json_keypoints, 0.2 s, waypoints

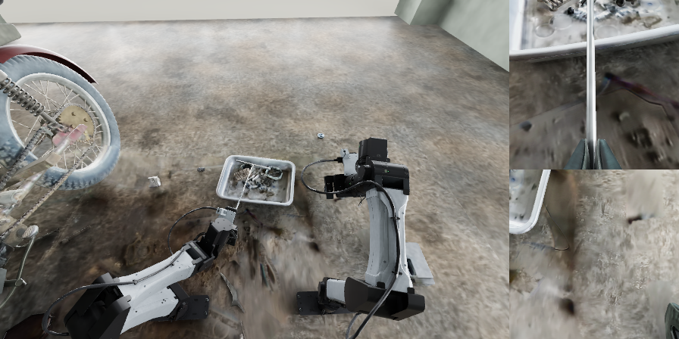R 276 -294 310, 46 0 -89, 3 -100 1, 98. L 267 80 106, 77 -25 -58, -33 -94 -3, 7. Camera -101 -7 892, 62 -2 -78, -3 -100 -1
{"right": {"points": [220.8, -294.5, 416.6, 274.4, -235.4, 309.2, 277.7, -353.5, 310.9]}, "left": {"points": [174.2, 110.1, 175.6, 262.6, 66.9, 105.6, 271.5, 92.1, 106.3]}}

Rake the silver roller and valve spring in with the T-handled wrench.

{"right": {"points": [220.8, -294.5, 416.7, 274.5, -235.3, 309.4, 277.8, -353.5, 311.1]}, "left": {"points": [170.9, 46.7, 195.0, 260.7, -0.3, 130.0, 268.3, 18.2, 130.2]}}
